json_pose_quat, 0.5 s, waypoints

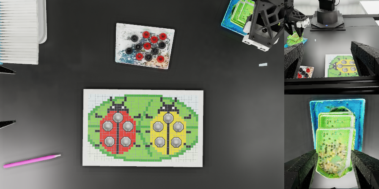R 155 -238 55, -1 -2 -100, 91 -41 0, 45. L -1 175 278, -1 -100 -4, -100 1 1, 59. Camera -4 -2 730, 1 -1 -100, -1 -100 1
{"right": {"position": [0.155, -0.238, 0.055], "rotation": [0.006, 0.839, 0.544, -0.009], "gripper": 0.045}, "left": {"position": [-0.001, 0.175, 0.278], "rotation": [0.493, 0.510, -0.509, 0.487], "gripper": 0.059}}

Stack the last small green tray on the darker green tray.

{"right": {"position": [0.156, -0.235, 0.051], "rotation": [0.004, 0.839, 0.544, -0.004], "gripper": 0.035}, "left": {"rotation": [0.494, 0.509, -0.509, 0.488]}}
